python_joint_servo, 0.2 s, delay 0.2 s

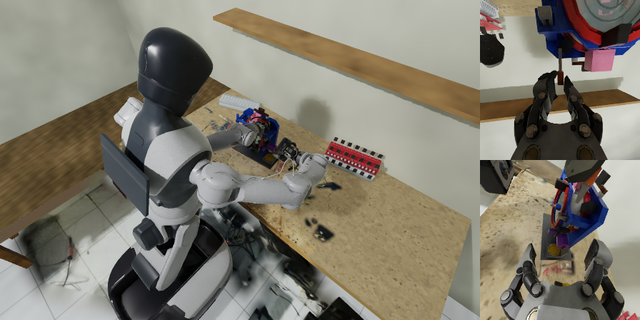R joints -11 -47 -7 -51 -79 -41 -63, 516 -161 217, 11 96 -26, 92 1 40, 100. L joints 54 -109 -44 -87 -58 -48 74, 522 -54 306, 89 12 -44, -11 99 4, 11. Camera -269 -590 1164, 47 43 -77, 67 -74 0
right.servo_j([-0.190, -0.821, -0.129, -0.884, -1.387, -0.716, -1.094])
right.gripper.move(0.100)
left.servo_j([0.935, -1.901, -0.760, -1.522, -1.017, -0.843, 1.295])
left.gripper.move(0.011)

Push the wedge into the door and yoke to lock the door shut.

left.servo_j([0.943, -1.905, -0.728, -1.526, -1.059, -0.886, 1.333])
left.gripper.move(0.000)
